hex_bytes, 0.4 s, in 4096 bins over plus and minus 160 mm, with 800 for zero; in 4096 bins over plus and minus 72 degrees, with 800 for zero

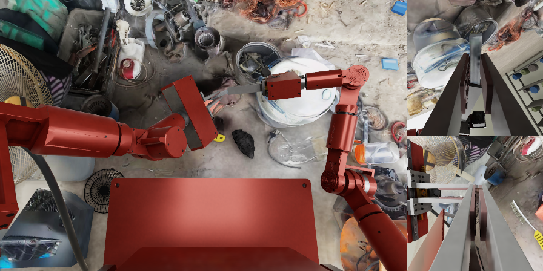R 90 614 280, -95 31 1, 27 79 55, 2. L 44 623 265, 51 63 59, -42 -42 80, 10. Camera 943, 1 97 24, 100 -1 0

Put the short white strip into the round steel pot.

7F77F28108037FC800FFF7FE7D78098048077F69CD
